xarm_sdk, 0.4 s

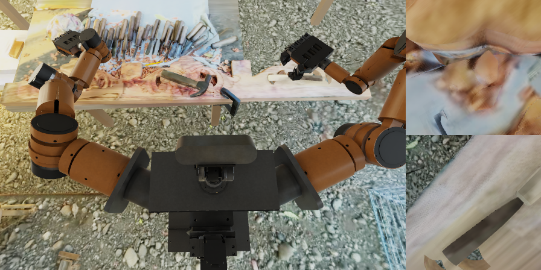R 505 -404 100, 0 0 -100, -100 -3 0, 56, tips -97 -73 150, -107 -130 156, -83 -148 151, -37 -90 43, -19 -109 35. L 718 711 -30, 0 -4 -100, -6 100 -4, 9, tips -97 82 141, -90 103 135, -59 109 133, -37 90 43, -18 109 36. Camera -152 24 1037, 32 0 -95, -1 -100 -1
right.set_servo_cartesian([504.7, -404.1, 99.7, 179.9, 0.0, -88.0])
right.set_gripper_position(317)
right.move_thumb(-96.6, -72.8, 150.0)
right.move_index(-107.2, -130.5, 155.7)
right.move_middle(-83.3, -147.9, 150.9)
right.move_ring(-37.1, -90.4, 43.2)
right.move_little(-18.8, -108.9, 35.3)
left.set_servo_cartesian([718.1, 711.4, -29.9, -177.5, -0.1, -176.7])
left.set_gripper_position(51)
left.move_thumb(-97.2, 82.1, 140.7)
left.move_index(-90.1, 103.2, 135.4)
left.move_middle(-58.6, 109.5, 132.6)
left.move_ring(-36.6, 90.2, 42.9)
left.move_little(-17.9, 108.8, 36.0)

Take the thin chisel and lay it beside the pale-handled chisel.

right.set_servo_cartesian([504.7, -404.2, 99.5, 179.8, -0.1, -88.0])
right.set_gripper_position(314)
right.move_thumb(-96.8, -73.5, 149.3)
right.move_index(-107.5, -130.9, 155.8)
right.move_middle(-83.5, -148.3, 150.9)
right.move_ring(-37.1, -90.4, 43.4)
right.move_little(-19.2, -109.2, 34.6)
left.set_servo_cartesian([720.6, 715.7, -11.0, -176.9, -0.2, -176.6])
left.set_gripper_position(0)
left.move_thumb(-99.8, 87.4, 134.2)
left.move_index(-85.2, 93.3, 125.0)
left.move_middle(-54.8, 94.8, 108.1)
left.move_ring(-37.2, 90.6, 42.2)
left.move_little(-18.0, 108.9, 35.7)
